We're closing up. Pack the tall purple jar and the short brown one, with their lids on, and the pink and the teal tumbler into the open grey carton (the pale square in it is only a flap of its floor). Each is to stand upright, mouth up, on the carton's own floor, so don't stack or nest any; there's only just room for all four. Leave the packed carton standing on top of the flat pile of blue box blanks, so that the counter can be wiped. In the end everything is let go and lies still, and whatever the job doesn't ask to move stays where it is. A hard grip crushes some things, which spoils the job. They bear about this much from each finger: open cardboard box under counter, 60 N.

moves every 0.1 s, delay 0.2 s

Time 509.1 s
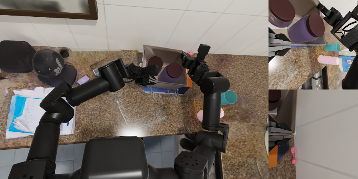C574 R598699366494557582599514498007e604677240 L551700320577564497488509401006e438668275

R510510505 L510511506e510491504
R509511505 L509511506500501501495
R507507504 L506507505
R503506501 L503507502
R501507500 L501508500
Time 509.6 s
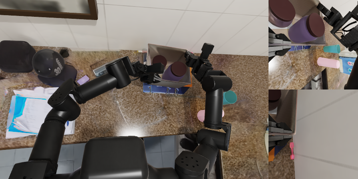C574 R604703369495557582599513497007e605675242 L558703323577564496488509401006e446665276

R500509500 L500509500
R500510499 L500510499e499496502
R500510499 L500510499e499495503
R499509500 L499509500
R499505500500500501516 L499506500500500501517
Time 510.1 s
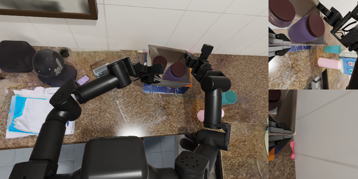C574 R605706369495557582599513497007e605675242 L558706323577564496488509401006e447664276

R499503499499500501516 L499503500500500501517
R500502499499500500512 L499503499500500501513
R501503499 L497506499
R501503499 L497507499
R501503499 L496507499
